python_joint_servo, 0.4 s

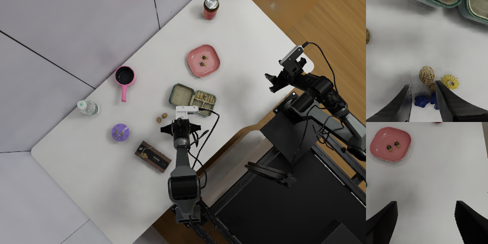R joints 0 30 -32 -1 55 1, 172 -305 230, 63 0 -78, -1 -100 -1, 68. L joints -39 111 -61 2 44 0, 259 98 35, 0 0 -100, -65 -76 0, 31. Camera 216 134 1436, 4 -5 -100, -69 -72 0
right.servo_j([0.008, 0.529, -0.551, -0.009, 0.958, 0.012])
right.gripper.move(0.068)
left.servo_j([-0.674, 1.937, -1.058, 0.043, 0.774, 0.003])
left.gripper.move(0.031)

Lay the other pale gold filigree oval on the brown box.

right.gripper.move(0.069)
left.servo_j([-0.686, 1.988, -1.064, 0.041, 0.726, -0.320])
left.gripper.move(0.035)
